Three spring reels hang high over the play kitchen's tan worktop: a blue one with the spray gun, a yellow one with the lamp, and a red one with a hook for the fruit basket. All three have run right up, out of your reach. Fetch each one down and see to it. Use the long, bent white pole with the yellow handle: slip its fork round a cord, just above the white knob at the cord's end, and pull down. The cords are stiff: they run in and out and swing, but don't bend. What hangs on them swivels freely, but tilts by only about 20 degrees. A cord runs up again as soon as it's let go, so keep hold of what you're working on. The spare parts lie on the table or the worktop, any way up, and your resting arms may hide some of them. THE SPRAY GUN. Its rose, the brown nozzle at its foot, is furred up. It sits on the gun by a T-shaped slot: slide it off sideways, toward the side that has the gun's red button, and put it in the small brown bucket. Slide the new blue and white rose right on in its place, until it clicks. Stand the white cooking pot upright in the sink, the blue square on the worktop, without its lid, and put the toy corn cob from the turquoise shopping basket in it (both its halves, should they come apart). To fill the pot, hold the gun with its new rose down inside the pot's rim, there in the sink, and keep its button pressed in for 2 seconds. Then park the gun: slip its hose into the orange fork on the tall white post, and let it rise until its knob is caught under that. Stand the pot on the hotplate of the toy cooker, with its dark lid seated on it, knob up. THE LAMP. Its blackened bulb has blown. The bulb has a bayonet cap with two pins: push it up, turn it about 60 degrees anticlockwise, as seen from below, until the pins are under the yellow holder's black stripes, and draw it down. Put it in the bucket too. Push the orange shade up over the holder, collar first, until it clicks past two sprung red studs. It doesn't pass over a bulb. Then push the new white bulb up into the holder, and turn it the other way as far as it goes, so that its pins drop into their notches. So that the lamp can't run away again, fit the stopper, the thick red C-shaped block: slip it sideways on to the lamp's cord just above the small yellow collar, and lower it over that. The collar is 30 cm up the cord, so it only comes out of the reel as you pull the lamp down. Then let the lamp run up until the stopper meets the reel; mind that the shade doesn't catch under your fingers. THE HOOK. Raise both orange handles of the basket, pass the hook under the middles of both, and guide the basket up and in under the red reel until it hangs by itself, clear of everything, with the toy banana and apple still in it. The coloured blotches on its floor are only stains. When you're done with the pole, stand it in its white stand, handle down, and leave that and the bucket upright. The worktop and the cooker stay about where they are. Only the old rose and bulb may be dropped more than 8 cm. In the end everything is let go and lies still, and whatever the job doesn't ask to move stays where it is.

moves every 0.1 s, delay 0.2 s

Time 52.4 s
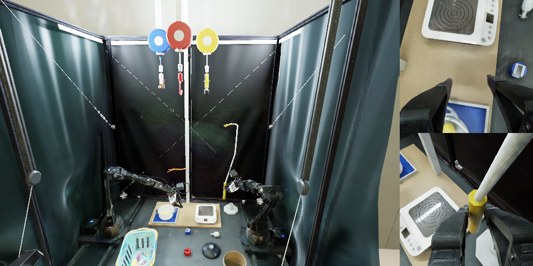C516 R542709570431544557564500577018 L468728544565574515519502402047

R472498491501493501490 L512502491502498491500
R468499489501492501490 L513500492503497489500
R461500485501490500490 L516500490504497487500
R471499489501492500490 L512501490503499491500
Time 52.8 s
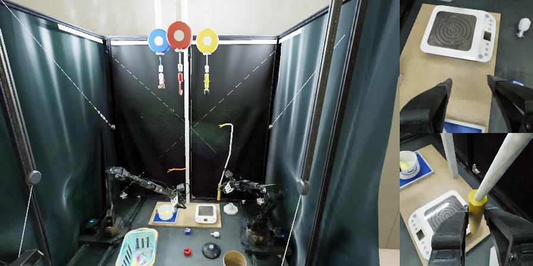C516 R531708565425544550555500583018 L474728542574564519523502403047

R471500490501493500490 L509501492503498492500
R468499489501492501490 L509500493503497490500
R460499485501490501490 L510499493504496488500
R471499490500493501490 L506500492503497492500
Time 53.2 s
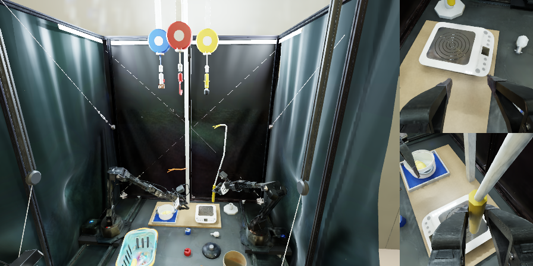C516 R520709560420543541546500589018 L479727541581553524527501404047

R471497490500493501490 L505499493503497492500
R470496490501492501490 L504499495504497491500
R467495487501491501490 L504499494504497491500
R471496488501492501490 L503499494504497492500
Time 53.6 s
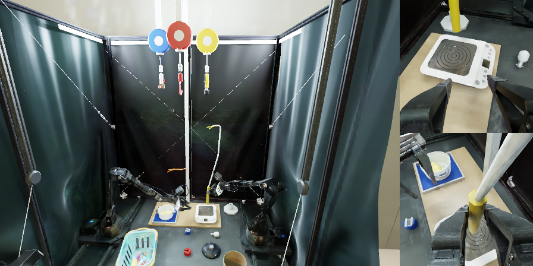C516 R510709556416543533537502593018 L482726540586542530533500406047

R481496494501496500490 L501499494503499495500
R490497499 L502497496504497491500
R495498501 L503495497507494487500
R496498502 L506495498507495487500
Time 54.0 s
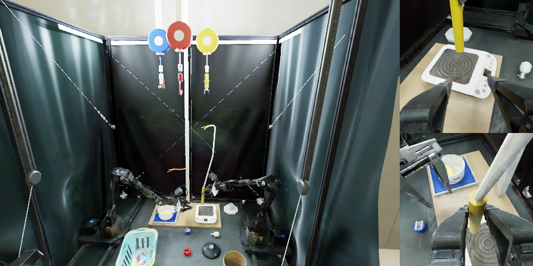C516 R502708552413543526529501596018 L484725540588532535537500407047

R497498502 L506497498505497491500
R497498501 L506499500504498494500
R498498501 L507497501504498495500
R498498500 L508496501503499495500
